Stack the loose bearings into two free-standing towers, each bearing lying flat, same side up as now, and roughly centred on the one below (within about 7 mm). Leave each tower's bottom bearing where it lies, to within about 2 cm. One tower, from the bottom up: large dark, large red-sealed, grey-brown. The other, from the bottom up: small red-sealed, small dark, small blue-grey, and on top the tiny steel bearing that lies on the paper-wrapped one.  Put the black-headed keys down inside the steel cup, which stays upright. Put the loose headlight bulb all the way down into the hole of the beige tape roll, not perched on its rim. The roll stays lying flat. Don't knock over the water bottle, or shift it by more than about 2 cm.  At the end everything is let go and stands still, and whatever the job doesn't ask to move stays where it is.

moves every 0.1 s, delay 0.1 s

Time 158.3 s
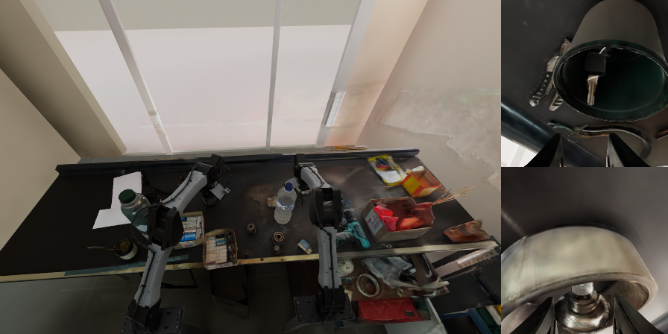C547 R574726416531588535466476591045 L443707399472587541446522418029

R500483506504500500493
R500473507505500500493
R500464509506500500500
R500456509507500500500
R500450510508500500500
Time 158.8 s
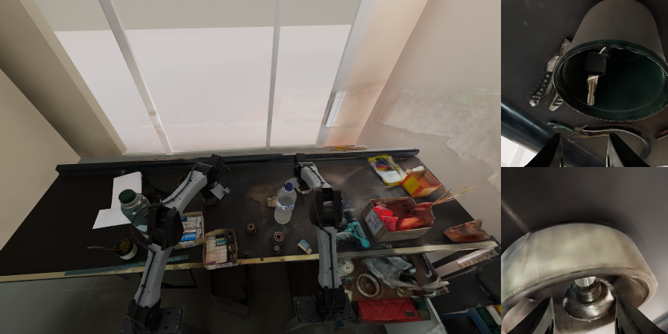C547 R574724416531589535466476591038 L443707399472587541446522418029

R500458505505500500515
R500464504504500500515
R500471503503500500507
R500475504503500500500
R500476505504500500500
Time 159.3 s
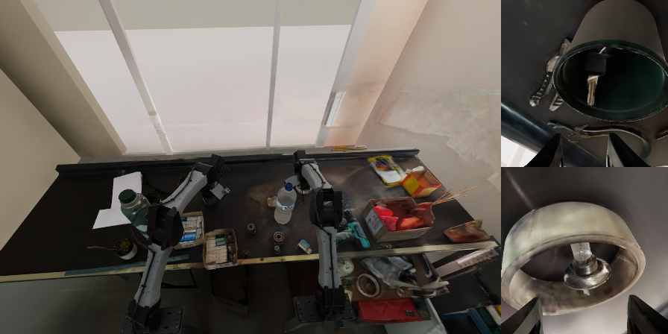C547 R574721415531589532466479592053 L443707399472587541446522418029

R500478506504500500500
R500480505504500500500
R500480506504500500500
R500481506504500500500
R500483505504500500500
